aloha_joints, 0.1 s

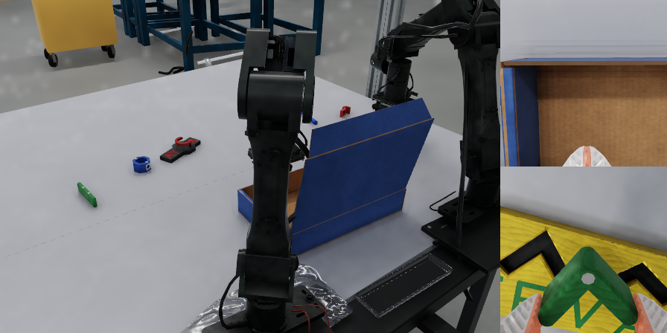R joints -15 113 79 -56 0 68, 344 -390 59, -1 0 -100, -99 -10 1, 49. L joints -38 93 62 -46 -8 -38, 261 91 92, 25 -1 -97, -5 -100 0, 0. Camera -404 589 625, 71 -48 -51, -56 -83 0
[-0.666, 1.630, 1.079, -0.806, -0.145, -0.659, 0.00, -0.268, 1.967, 1.377, -0.980, -0.007, 1.183, 0.54]

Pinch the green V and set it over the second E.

[-0.666, 1.630, 1.079, -0.806, -0.144, -0.659, 0.00, -0.252, 2.007, 1.452, -1.008, -0.005, 1.348, 0.52]
